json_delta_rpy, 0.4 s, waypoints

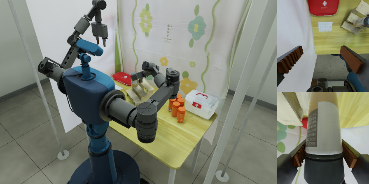R 489 105 189, 18 79 -58, -97 24 2, 49. L 415 376 417, 1 1 -100, -2 -100 -1, 68. Camera -492 -752 940, 63 53 -56, 64 -77 0

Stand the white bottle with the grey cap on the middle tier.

{"right": {"position": {"x": 27.0, "y": 20.6, "z": -6.3}, "rotation": {"roll": 0.1, "pitch": -1.3, "yaw": -7.1}, "grip": 0.56}, "left": {"rotation": {"roll": 0.0, "pitch": 0.1, "yaw": 0.0}}}
